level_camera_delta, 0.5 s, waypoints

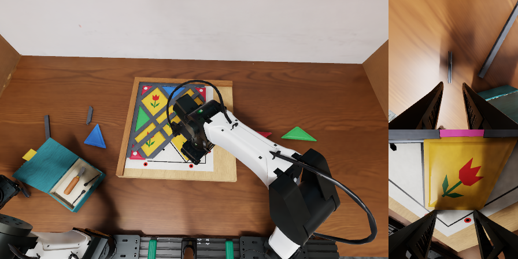R 27 659 238, -4 100 4, 67 0 74, 64. L -549 681 115, -17 93 32, 67 -14 73, 32. Camera 751, 1 90 43, 100 -2 0

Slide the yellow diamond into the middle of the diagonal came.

R499497501501500501501 L500500500500500500501
